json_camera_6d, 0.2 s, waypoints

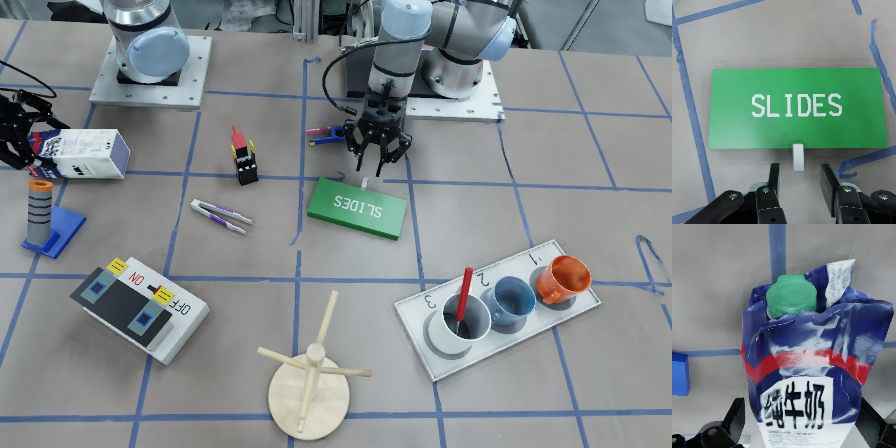R -546 -150 871, 54 39 74, 0 -88 47, 88. L 68 -117 897, -15 71 69, -96 -27 7, 37. Camera 772, 8 -51 -86
{"right": {"position": [-0.546, -0.150, 0.871], "rotation": [-0.840, 0.257, 0.478, -0.003, -0.883, 0.469], "gripper": 0.088}, "left": {"position": [0.068, -0.117, 0.897], "rotation": [-0.234, 0.649, -0.724, -0.961, -0.269, 0.070], "gripper": 0.037}}

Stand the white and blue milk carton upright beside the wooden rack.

{"right": {"position": [-0.543, -0.148, 0.875], "rotation": [-0.839, 0.258, 0.479, -0.004, -0.884, 0.468], "gripper": 0.088}, "left": {"position": [0.068, -0.117, 0.897], "rotation": [-0.234, 0.649, -0.724, -0.961, -0.269, 0.070], "gripper": 0.036}}
